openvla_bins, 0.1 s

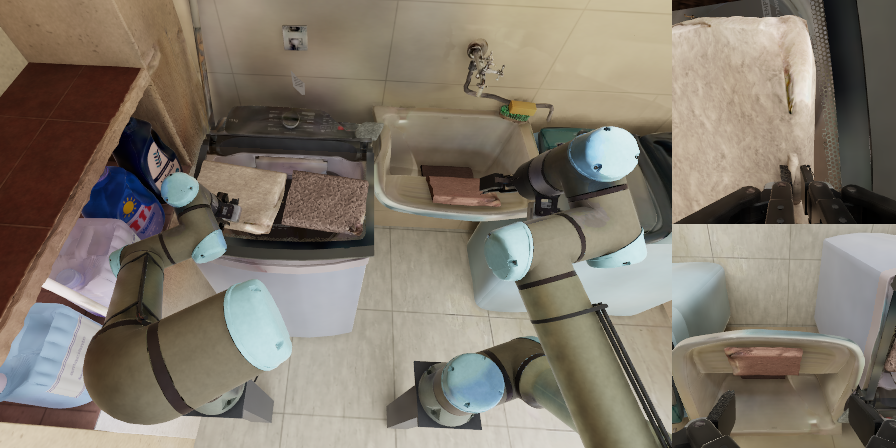R 374 -74 812, -1 7 100, -100 -6 0, 88. L -326 -10 1085, 3 21 98, -20 96 -20, 10. Camera 1059, 2 -52 -85

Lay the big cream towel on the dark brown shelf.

128 128 128 128 128 128 255 129 125 127 133 129 127 0
